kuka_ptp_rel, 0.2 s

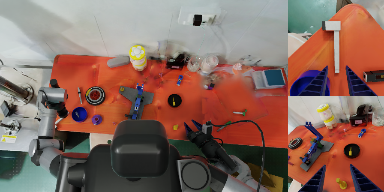R joints 73 -75 -10 -139 -48 -22 -77, 225 -278 214, 82 42 -39, 32 -90 -30, 50. L joints -22 47 -1 -83 34 105 -46, 313 472 62, -17 24 -95, 72 69 5, 37. Camera 41 -34 1244, 31 0 -95, -1 -100 0

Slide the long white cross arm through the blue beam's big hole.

L: PTP_REL {A1 1.55, A2 0.19, A3 -1.64, A4 -3.36, A5 -1.65, A6 -0.21, A7 -0.13}
L: GRIP(42.2)
